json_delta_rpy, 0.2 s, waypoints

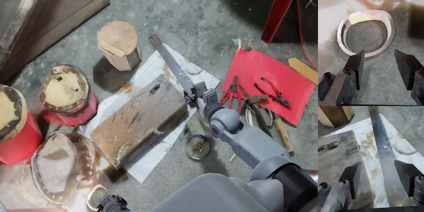R 439 -361 168, 73 -13 -67, -17 -99 0, 48. L 274 145 62, 52 12 -84, 24 -97 1, 40. Camera 88 35 1452, 27 -19 -95, -57 -82 0

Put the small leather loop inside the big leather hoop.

{"right": {"position": {"x": 0.2, "y": 0.1, "z": 0.0}, "rotation": {"roll": -0.1, "pitch": 0.0, "yaw": 0.0}, "grip": 0.48}, "left": {"position": {"x": 8.4, "y": 27.6, "z": -1.0}, "rotation": {"roll": 0.3, "pitch": -0.1, "yaw": 0.1}, "grip": 0.41}}
